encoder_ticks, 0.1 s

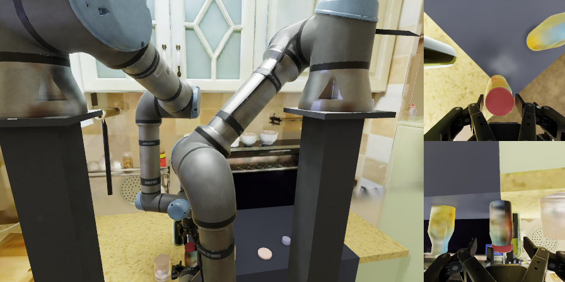R joints 11 -225 -49 -38 25 -45, 319 18 91, 94 -12 -32, 13 99 0, 88. L joints -110 -202 -73 5 90 23, 385 15 120, 0 0 -100, -70 -72 0, 63. Camera -435 53 815, 96 -16 -23, -16 -99 0
2169,-514,1486,1611,2336,1540,88,791,-250,1221,2101,3073,2310,63

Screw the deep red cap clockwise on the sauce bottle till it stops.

2169,-514,1486,1611,2336,1540,88,791,-253,1226,2099,3073,2310,64
